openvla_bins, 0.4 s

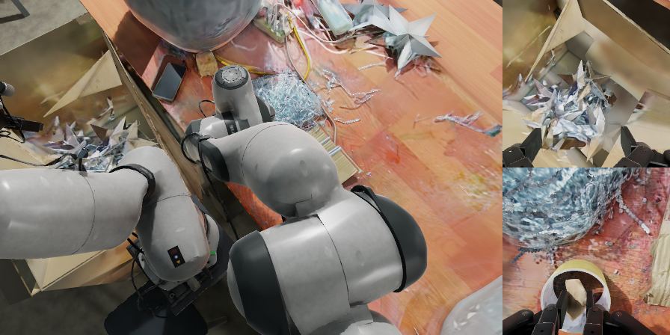R -43 -64 996, 0 34 94, 71 66 -23, 25. L -635 -124 945, 10 -2 100, 97 23 -9, 89. Camera 966, 0 -34 -94

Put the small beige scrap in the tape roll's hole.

128 132 137 128 128 128 0 128 128 128 128 128 128 254
